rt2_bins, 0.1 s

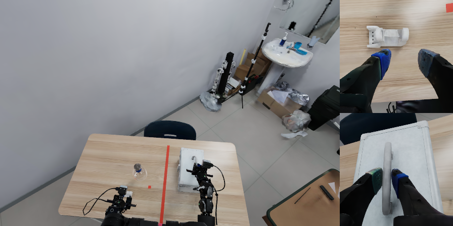R 391 -198 213, 85 18 -49, -1 -93 -36, 10. L 198 216 106, 57 -5 -82, -9 -100 -1, 35. Camera -47 -59 1242, 63 4 -78, 7 -100 1

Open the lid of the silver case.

0 128 125 131 132 128 127 255 128 128 128 128 128 128 165
